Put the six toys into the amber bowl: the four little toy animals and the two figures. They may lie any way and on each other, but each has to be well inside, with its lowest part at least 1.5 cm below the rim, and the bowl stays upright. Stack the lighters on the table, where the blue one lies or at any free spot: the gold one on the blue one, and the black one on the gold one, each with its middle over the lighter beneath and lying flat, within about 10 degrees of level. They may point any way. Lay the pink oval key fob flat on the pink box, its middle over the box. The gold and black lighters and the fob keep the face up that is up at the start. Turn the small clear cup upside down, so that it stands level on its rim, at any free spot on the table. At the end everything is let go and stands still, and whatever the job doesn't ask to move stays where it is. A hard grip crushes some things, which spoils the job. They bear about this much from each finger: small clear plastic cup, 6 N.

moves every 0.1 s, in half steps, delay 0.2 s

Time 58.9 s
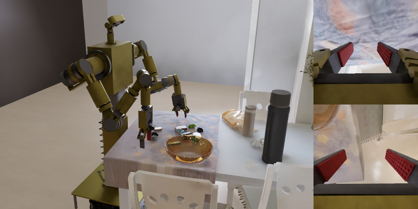C520 R486684602500600499465499406084e441655608 L547711770514594532408500539056e512660806

L501500502467500514500
L499502504469498514500e501514561
L499500503467498514500e497514561
L501500504467500514500
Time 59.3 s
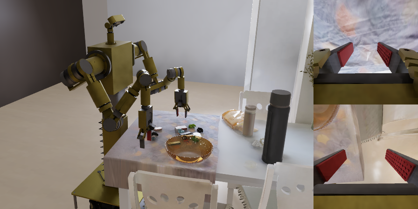C520 R486684602500600499465499406084e441655608 L546711770503600506408500540056e511664818

L501502502467498514500
L501500502467498514500
L501500504467500514500
L501502504467498514500
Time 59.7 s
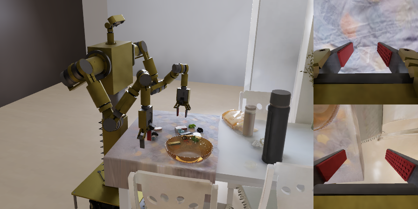C520 R486684602500600499465499406084e441655608 L546711770491598480408500540056e509668829

L499502504467498514500
L499502503467498514500
L501502504469498515500
L501502502468500516500
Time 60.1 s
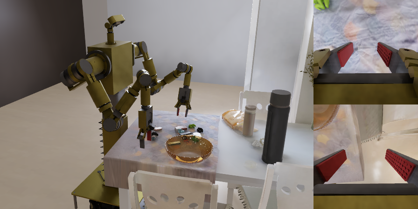C520 R486684602500600499465499406084e441655608 L546711770482588456408501540056e504670836

L501500502467498514500
L501500504468498516491
L501502504466498517491
L501500502482498509493
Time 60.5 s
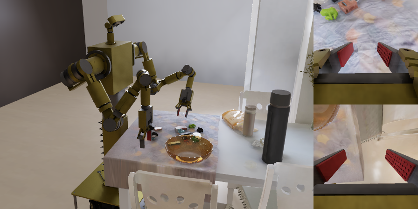C520 R486684602500600499465499406084e441655608 L546711770472571435408500540055e501671841

hold
hold
hold
hold
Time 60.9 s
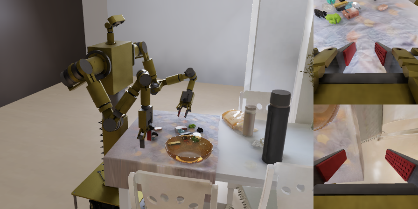C520 R486684602500600499465499406084e441655608 L546711770470564429408500539045e501671842

L500500500500500500495
L500500500500500500495
hold
hold
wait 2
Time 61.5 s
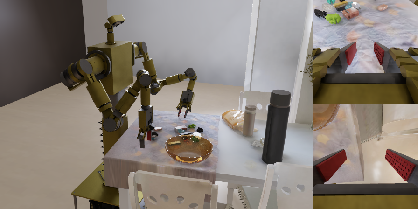C520 R486684602500600499465499406084e441655608 L546711770470564429408500539041e501671842

L500492500502494506500
L500482500505488513500
L500476500508482521500
L502472499511478524500
L502482499521458546500
L502496499529438568500
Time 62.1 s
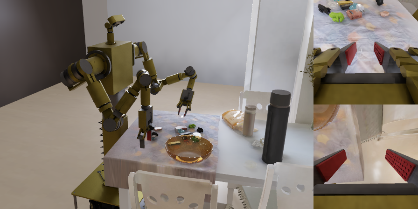C520 R486684602500600499465499406084e441655608 L546706771470564430405483526041e501671840

L501498497529434573500
L501498497529432573500
L501498497530434572500
L501498496530434572500
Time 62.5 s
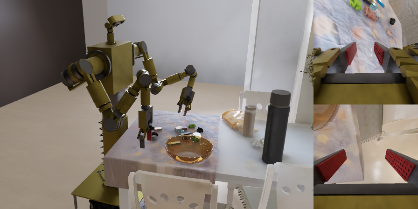C520 R486684602500600499465499406084e441655608 L547706771471564429430435470041e502671832

L501498496529434574500
L501498496529434573500
L499498498531434574500
L501498497531434574500
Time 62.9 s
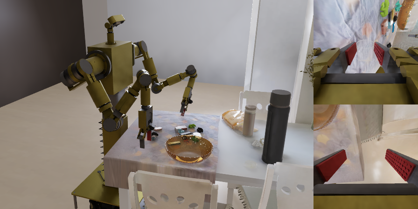C520 R486684602500600499465499406084e441655608 L547706771470565430501427432041e502669822

L501498497530434572500
L501496496529434573500e502490470
L501498496529432573500e504488475
L500500500530434572500
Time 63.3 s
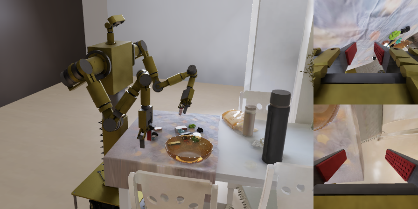C520 R486684602500600499465499406084e441655608 L547706771470564429572466439041e503666813

L501498497516464539500
L503496497502496506500
hold
hold
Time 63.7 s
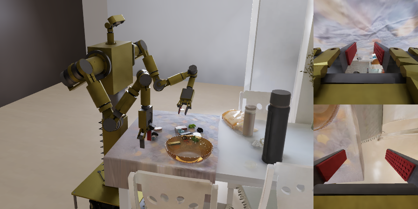C520 R486684602500600499465499406084e441655608 L547705770470564429592500461041e504664808

hold
hold
L500510500
L500520500
L498524501
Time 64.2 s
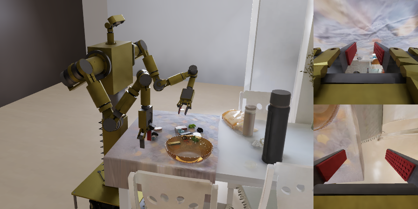C520 R486684602500600499465499406084e441655608 L547706770470564429592500461041e504664809

L498526501
L498518501e490516525
L498510501e491516527
L497508503500500500519
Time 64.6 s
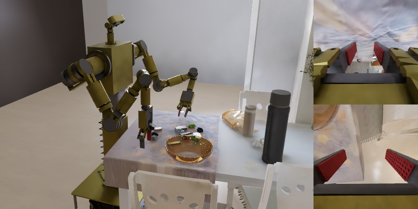C520 R486684602500600499465499406084e441655608 L547711770470564429592500461041e503665810

L500502500500500500519
L500500500500500500514
hold
hold
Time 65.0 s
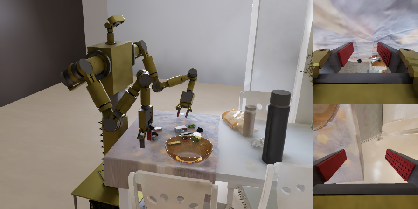C520 R486684602500600499465499406084e441655608 L547712770470564429592500461058e502667813

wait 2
L503494503
L503486509
L509472518
L511460524
L513458523500500500494
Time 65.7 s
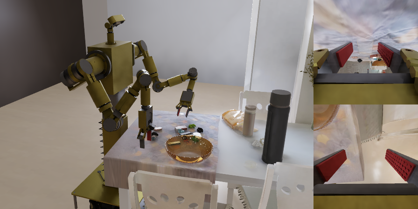C520 R486684602500600499465499406084e441655608 L547709772470564429592500461058e504666814

L511458519500500500494e518494521
L508476510499500498495e507500519
L501498504
hold
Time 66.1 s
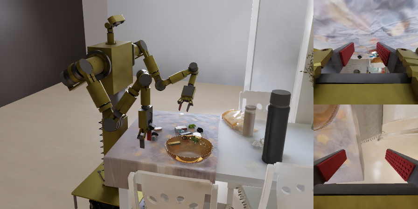C520 R486684602500600499465499406084e441655608 L550700776471564429592499461052e507664816

hold
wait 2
R512502509e506500504
R545510535501498497500e519496517
R585522569501496496500e533492533
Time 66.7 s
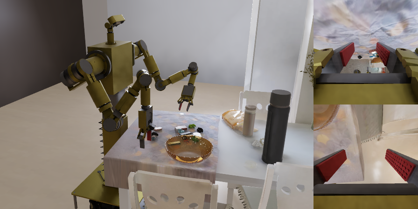C520 R486684602499600499465499406084e443655610 L550701776470564429592499461052e507665817

R617528604498494494500e549486548
R634530634495490491500e559478562
R642530655493488488500e563472573
R639526664490488484500e561466580
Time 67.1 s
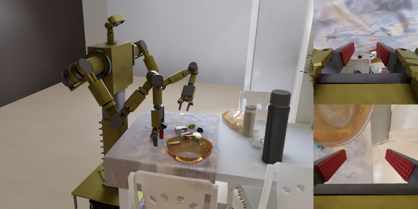C520 R511690623505600497468499405084e451652618 L550701776470564429592499461052e507665817

R630516670486486480500e558460583
R619508668485484476500e550458584
R603498650486484473500e539458577
R582492626489486474500e530462566
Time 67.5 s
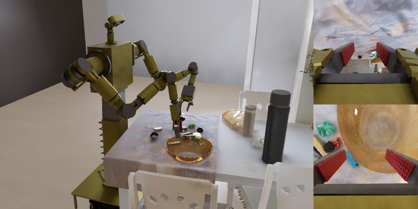C520 R540695659521597489477494403084e463644634 L550701776470564429592499461052e507665817

R560488593491488480500e520470550
R534490552494494489500e512480532
R511496519e504492511
R501498504
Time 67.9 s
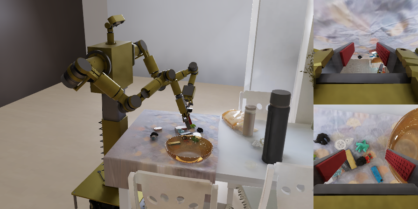C520 R554693679537592485483490402084e468638645 L550701776470564429592499461052e507665817

hold
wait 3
R504510501500500500484
R507520502500500500484
R506524500500500500488
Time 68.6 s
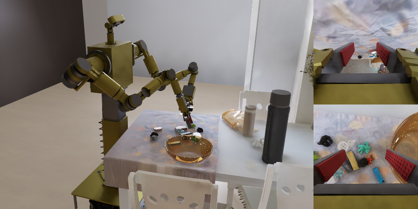C520 R555693680537592484483490402081e469638647 L550701776470564429592499461052e507665817

R505526496
R505526496
R508526497
R508526497
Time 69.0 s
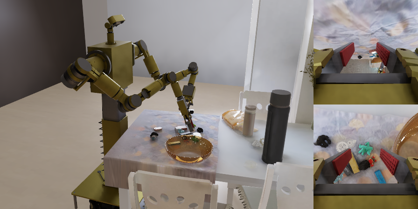C520 R557698680537592485484491402066e468639647 L550701776470564429592499461052e507665817

R505526496
R505524496
R505524496
R508526497e491514512
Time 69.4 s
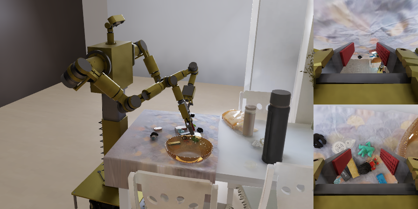C520 R558704680537592485484491402066e467640647 L550701776470564429592499461052e507665817

R508526497e492514514
R504528499
R506526498
R504518499500500500494
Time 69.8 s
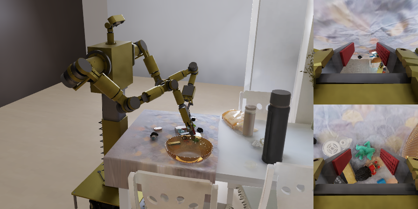C520 R560710678537591484484490402066e466642648 L550701776470564429592499461052e507665817

R502510499500500500494
R500506500500500500460
R500502500500500500460
R500500500500500500460
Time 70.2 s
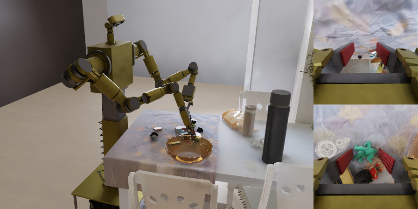C520 R560713678537591484483490402048e466642649 L550701776470564429592499461052e507665817

R499500498500500500464
R500500500500500500464
R500500500500500500464
R500488500
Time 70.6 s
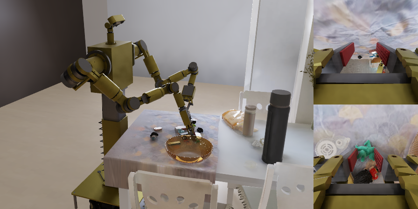C520 R560713678538591484483490402037e466642649 L550701776470564429592499461052e507665817

R500476500
R500454500
R502434499
R498422484499506504490
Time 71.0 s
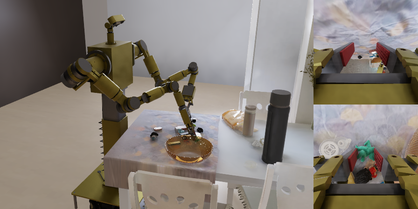C520 R560708678537591484484490402037e467640649 L550701776470564429592499461052e507665817

R491420465502514510490
R493422451502514510490
R490428438502514510490
R490440444501512508490e520446461
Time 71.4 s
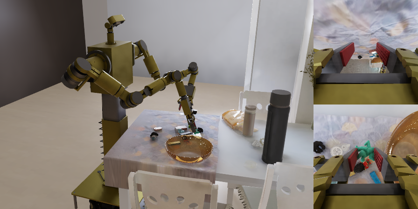C520 R558691672530594482477489403036e471632647 L550701776470564429592499461052e507665817

R491450452501510508490e519446459
R497470467499506504490
R501492491
R500500500
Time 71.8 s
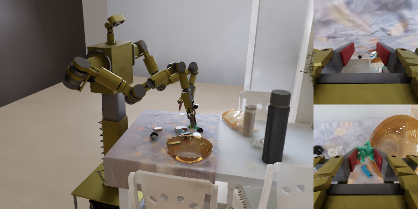C520 R556680662524595482471489405036e475623642 L550701776470564429592499461052e507665817

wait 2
R497516467503506503490e498502482
R486552390510520516490e494502443
R466582314518534527490e487494407
R451582288525544527490e479490389
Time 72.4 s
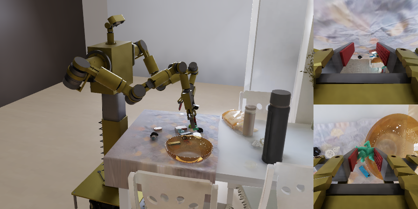C520 R554686652517597484465491407036e474622635 L550701776470564429592499461052e507665817

R445562314526542518490e473488397
R461534380518528508490e477494430
R483512447508512504490e490496472
R497500492
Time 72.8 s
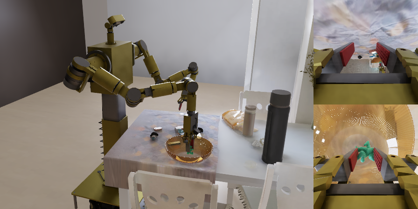C520 R544700614499600499441499419035e470620618 L550701776470564429592499461052e507665817

hold
hold
hold
R499510504
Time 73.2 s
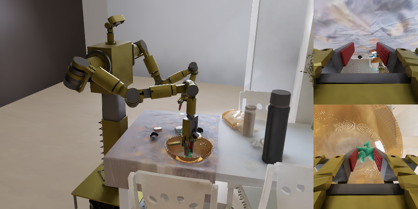C520 R544700613499600500441499419035e469620616 L550701776470564429592499461052e507665817

R499520509
R498518507
R499514503
R498512501
R500510500
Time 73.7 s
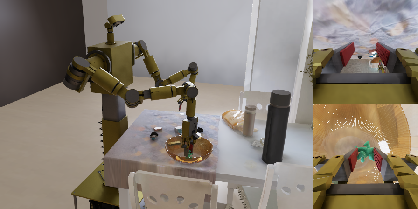C520 R544703615499600501441500419035e469622616 L550701776470564429592499461052e507665817

R500506500500500500525
R500502500500500500525
R500500500500500500523
R500500500500500500507
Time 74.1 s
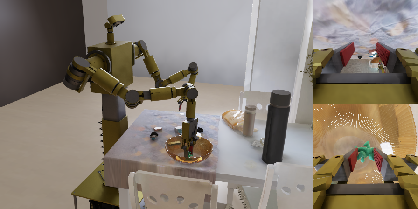C520 R544705615499600501441500419052e469622616 L550701776470564429592499461052e507665817

hold
hold
hold
R500486500
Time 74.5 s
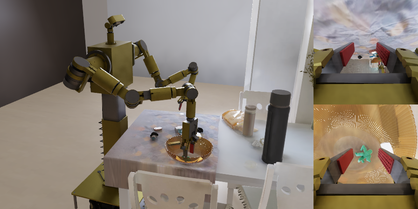C520 R544705615499600501441500419059e469622616 L550701776470564429592499461052e507665817

R500474500
R505452507498490490509
R505434515498478482509
R510428539497474480507
R516430560498476482500
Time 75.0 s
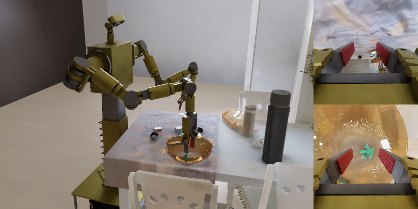C520 R545695618507600500448504415065e467624614 L550701776470564429592499461052e507665817

R519430570499476481500
R520430573499476479500
R520430572498476482500
R520430573498474482500e508486505
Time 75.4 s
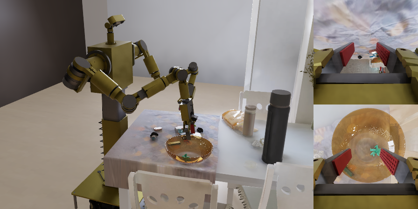C520 R549679631522598501465508407066e466627613 L550701776470564429592499461052e507665817

R518438566499474479500e504492499
R513448553499476479500
R508474527498486490500
R501496504
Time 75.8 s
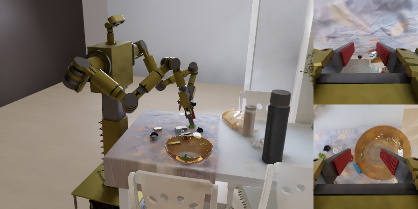C520 R552665646535593505486511402066e467626614 L550701776470564429592499461052e507665817

hold
hold
hold
R509512512e500508506
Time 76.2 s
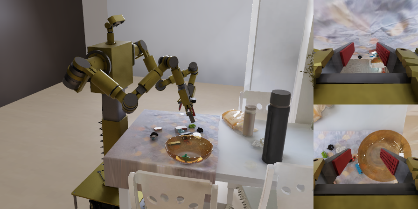C520 R553665646536593505487510401066e467627615 L550701776470564429592499461052e507665817

R527546545501496496500e501526527
R547584587498488490500e499548549
R556612624497480486500e496560570
R550622656498474484500e490568584
R542614679497470480500e485566593
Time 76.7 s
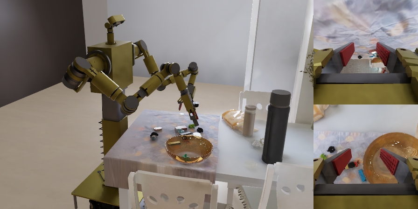C520 R563680662542590507496509401066e466635624 L550701776470564429592499461052e507665817

R526596688498468477500e479558595
R509572684498468477500e478548585
R498546647499474481500e479532565
R495524591500482489500e487520539
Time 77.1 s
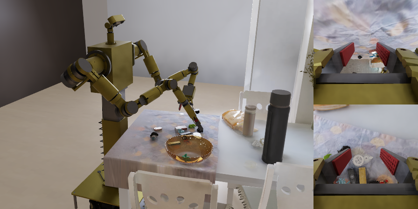C520 R571701701555582516521506402066e463646641 L550701776470564429592499461052e507665817

R495510534499494498500e495506517
R498502507
hold
hold
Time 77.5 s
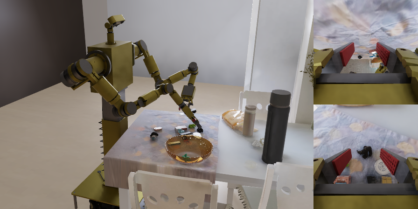C520 R570704713557579521529504404066e461649648 L550701776470564429592499461052e507665817

hold
R508508505
R515514512
R514518508
R510522505
R510524505
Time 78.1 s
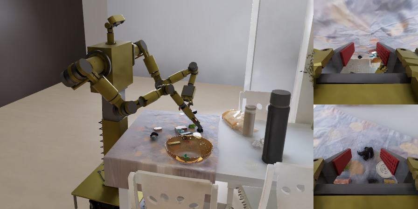C520 R572707715557579521529504404066e462648650 L550701776470564429592499461052e507665817

R510524505
R507516502500500500490
R503510501500500500490
R501504502500500500460
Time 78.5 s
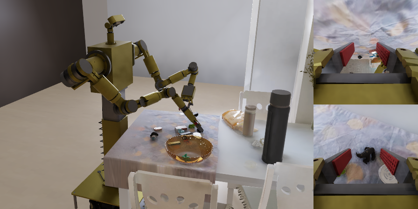C520 R574712715557579521528504404064e462648652 L550701776470564429592499461052e507665817

R500500500500500500460
R500500500500500500460
R500500500500500500460
R500502500500500500460
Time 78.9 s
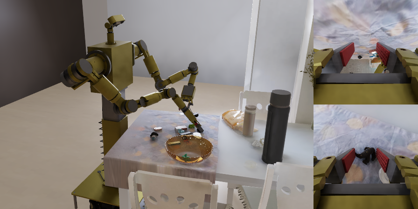C520 R574712716557579521529504404049e462647652 L550701776470564429592499461052e507665817

R500488500
R500474500
R501452497
R499434496
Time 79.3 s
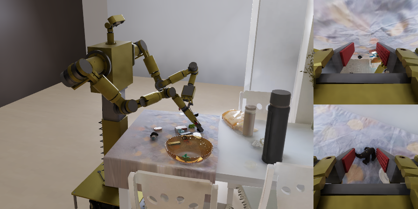C520 R574709716558579521529504404049e463647652 L550701776470564429592499461052e507665817

R489426470504512505490
R478426446506524511490
R475426437504528511490
R473428437504528511490
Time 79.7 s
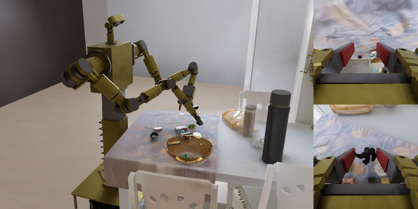C520 R571694710556581517519508402049e465644650 L550701776470564429592499461052e507665817

R473430437506526511490
R474430435507526512490e521462465
R473430433507528512490e527450458
R475428430504528511490
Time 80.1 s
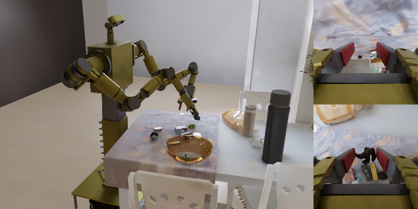C520 R565679696550586510497513401049e468639646 L550701776470564429592499461052e507665817

R477438442504528511490
R483446453506528511490e521448475
R491472476504514505490e513464476
R504488492
